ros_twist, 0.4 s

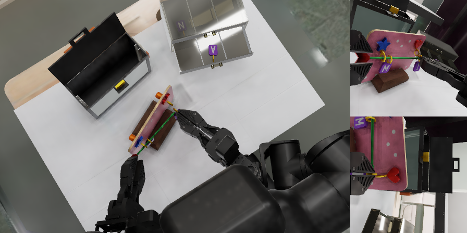R 306 -103 107, 90 27 -34, 28 -96 0, 3. L 263 73 116, 69 -56 -45, -64 -19 -74, 18. Camera 145 22 1338, 14 -9 -99, -54 -84 0

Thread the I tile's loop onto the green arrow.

right_twist: {linear: {x: -0.002, y: 0.015, z: -0.001}, angular: {x: 0.01, y: 0.02, z: -0.02}}
right_gripper: {position: 0.000}
left_twist: {linear: {x: 0.000, y: 0.000, z: 0.000}, angular: {x: 0.00, y: 0.00, z: 0.00}}
left_gripper: {position: 0.000}
